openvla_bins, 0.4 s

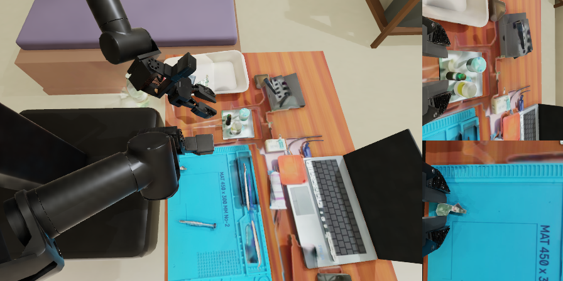R -119 94 704, 0 40 92, 10 91 -40, 19. L 8 -119 711, 76 24 61, 3 92 -39, 33. Camera 714, 0 -39 -92

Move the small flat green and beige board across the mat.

127 129 136 129 129 131 38 128 128 128 128 128 128 106
